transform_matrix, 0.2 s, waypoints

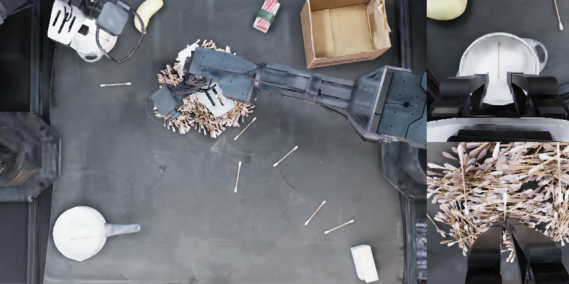R 151 16 41, 0 -4 -100, 87 50 -2, 1. L 287 287 80, -2 1 -100, -92 38 2, 23. Camera -9 7 858, 5 1 -100, 0 -100 -1
right matrix: -0.500 0.866 0.001 0.151 0.865 0.500 -0.043 0.016 -0.038 -0.021 -0.999 0.041; gripper: 0.001
left matrix: -0.383 -0.924 -0.017 0.287 -0.924 0.383 0.006 0.287 0.001 0.018 -1.000 0.080; gripper: 0.023

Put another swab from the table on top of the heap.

right matrix: -0.492 0.870 0.007 0.155 0.870 0.493 -0.009 0.022 -0.012 0.002 -1.000 0.047; gripper: 0.000
left matrix: -0.384 -0.923 -0.016 0.287 -0.924 0.384 0.005 0.287 0.001 0.017 -1.000 0.080
